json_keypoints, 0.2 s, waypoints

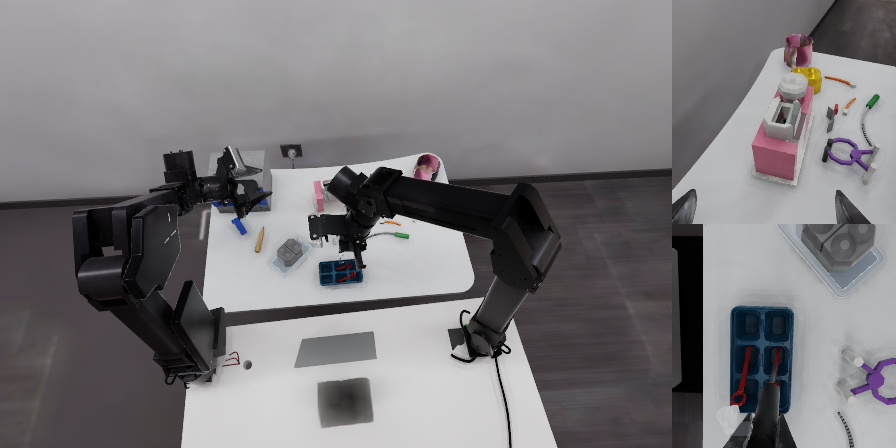R 228 -25 156, -2 32 -95, 100 4 -1, 11. L 389 152 206, 31 -88 -35, -94 -33 0, 67. Camera -115 12 931, 46 -3 -89, -10 -100 -2
{"right": {"points": [230.7, -63.1, 269.5, 212.4, -25.4, 155.9, 243.7, -24.1, 155.6]}, "left": {"points": [351.9, 258.0, 248.2, 348.2, 137.7, 205.8, 430.0, 166.5, 205.8]}}

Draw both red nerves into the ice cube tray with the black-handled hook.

{"right": {"points": [232.5, -86.3, 266.1, 221.0, -35.2, 157.7, 241.0, -34.1, 158.0]}, "left": {"points": [351.8, 258.0, 248.0, 347.7, 137.6, 205.7, 430.3, 166.6, 205.5]}}
